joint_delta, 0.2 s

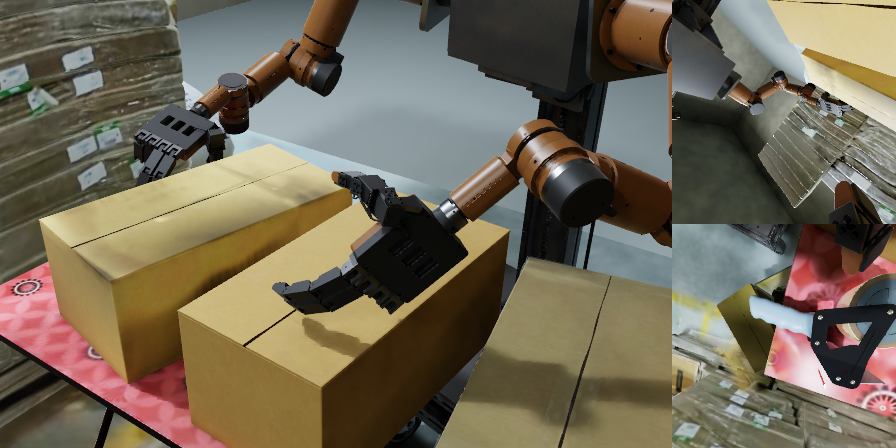R joints 106 -77 86 65 -80 2 -94, 691 -438 135, -6 -4 -100, -97 22 5, 129, tips -94 -53 163, -165 -191 134, -140 -213 131, -37 -90 42, -19 -109 35. L joints -120 -51 -100 82 -53 -70 99, 785 250 389, -17 -97 18, 15 -21 -97, 151, tips -96 45 167, -185 208 112, -160 231 109, -37 91 42, -18 109 35. Torso joints 609. Base. Camera 1436 1049 946, -55 -68 -49, -78 63 0

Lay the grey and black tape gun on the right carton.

R510450567477485535441499t500500500i500500500m500500500r500500500l500500500 Li500500500m500500499r500500500l500500500 B500500500
